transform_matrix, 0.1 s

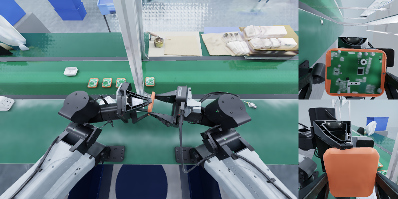R 167 -16 261, 23 97 0, 97 -23 0, 61. L 162 10 251, 15 -99 -2, 4 -1 100, 97. Camera 52 -1 554, 42 1 -91, 2 -100 -1
right matrix: 0.002 0.974 0.225 0.167 0.003 -0.225 0.974 -0.016 1.000 -0.002 -0.004 0.261; gripper: 0.061
left matrix: 0.987 0.043 0.154 0.162 0.155 -0.014 -0.988 0.010 -0.040 0.999 -0.020 0.251; gripper: 0.097

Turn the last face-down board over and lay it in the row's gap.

right matrix: 0.011 0.974 0.226 0.168 0.007 -0.226 0.974 -0.016 1.000 -0.009 -0.010 0.259; gripper: 0.047
left matrix: 0.980 0.006 0.198 0.171 0.198 -0.005 -0.980 0.005 -0.004 1.000 -0.006 0.262; gripper: 0.062
